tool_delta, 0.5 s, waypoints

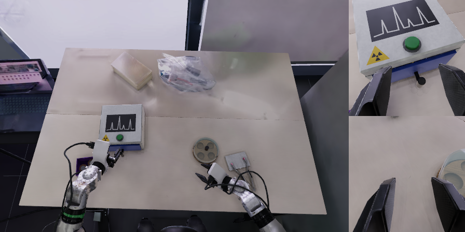R 108 925 208, -75 43 50, 56 1 83, 38. L -231 847 272, 20 57 79, 97 0 -24, 49. Camera 985, 0 90 43, 100 0 0

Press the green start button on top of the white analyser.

R500500500500500500499 L503500498500501500500
